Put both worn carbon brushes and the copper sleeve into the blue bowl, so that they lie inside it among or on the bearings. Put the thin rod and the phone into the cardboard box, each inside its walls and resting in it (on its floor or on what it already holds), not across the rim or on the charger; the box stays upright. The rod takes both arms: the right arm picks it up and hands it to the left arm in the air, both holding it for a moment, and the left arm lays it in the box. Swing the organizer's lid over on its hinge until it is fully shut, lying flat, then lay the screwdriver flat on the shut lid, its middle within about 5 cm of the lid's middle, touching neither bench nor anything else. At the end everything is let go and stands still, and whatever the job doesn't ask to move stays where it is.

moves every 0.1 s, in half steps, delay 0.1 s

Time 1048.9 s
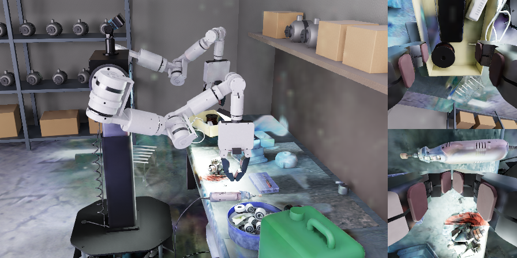C519 R549702652501600499400501497018e480636653 L530667825494599512411500454101e477608831

hold
hold
R518498472501506496500e508504485
R559492400500524488500e534514448
R596480316499544482500e556518405
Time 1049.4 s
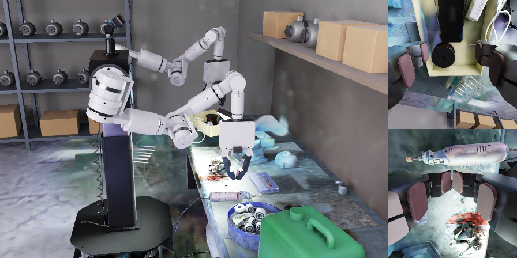C519 R554702644504600499400504503018e484637647 L530667825494599512411500454101e477608831

R605466265495552477500e564518380
R584460272495548477500e551514384
R548470341496532483500e530510421
R518486432499514494500e511504467
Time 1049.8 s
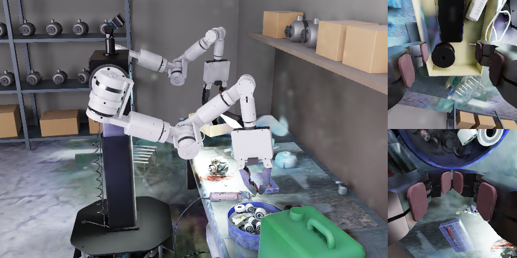C519 R571694601518598493408520535018e493639630 L530667825494599512411500454101e477608831

R502498486
hold
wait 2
R514520474504508499500e505500482
R535556424516524500500e518496448
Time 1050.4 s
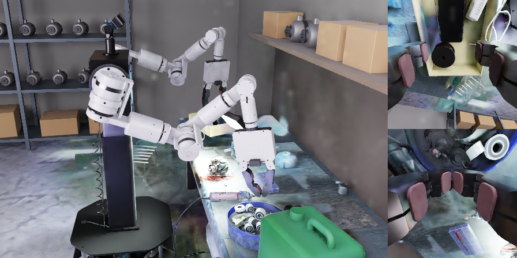C519 R573695598519598494410520538018e495639624 L530667825494599512411500454101e477608831

R535564414518528501500e521492436
R515532454510516501500e511498465
R501506490
hold
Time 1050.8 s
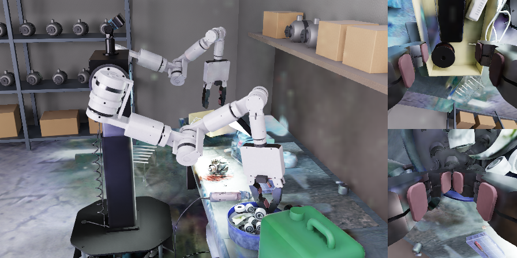C519 R578704586518598500415515551018e497639617 L530667825494599512411500454101e477608831

hold
hold
R500500500500500500507
R500500500500500500507
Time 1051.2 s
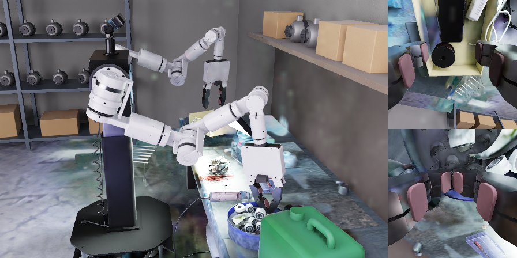C519 R578704586518598500415515551022e497638618 L530667825494599512411500454101e477608831

hold
Re500484528
R499470504500508502500e511462532
R499442518504514503500
